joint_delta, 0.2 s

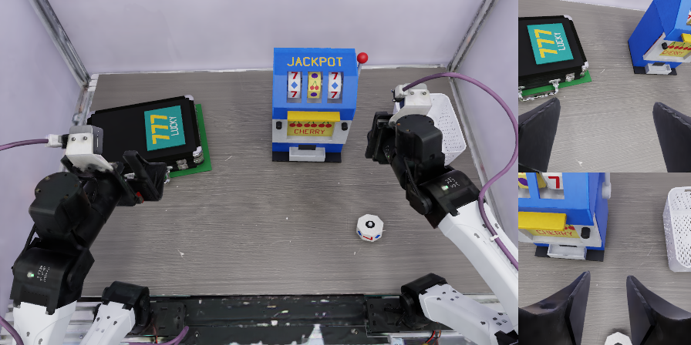R joints 22 55 53 -22 19 12, 314 -225 267, 92 4 -39, 2 -100 -6, 35. L joints -12 31 57 -40 1 -16, 211 244 338, 94 -23 -24, -16 -95 28, 89. Camera -168 15 970, 49 1 -87, -1 -100 -2

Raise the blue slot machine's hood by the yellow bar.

R616495442611647298465
